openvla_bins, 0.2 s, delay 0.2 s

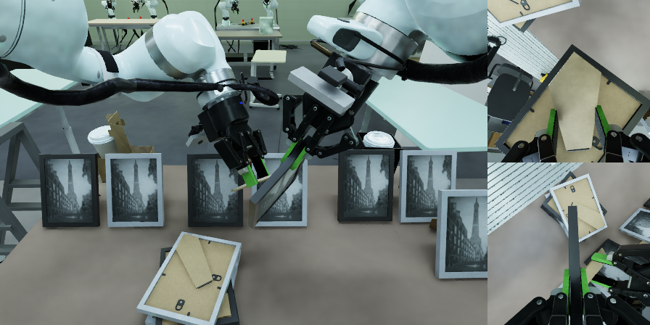R 81 -7 462, -46 76 46, -74 -61 27, 14. L 28 30 563, 41 91 -2, 53 -22 82, 49. Camera 565, 0 -84 -54

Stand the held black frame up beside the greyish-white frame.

128 128 128 128 128 128 0 127 121 127 141 121 151 25
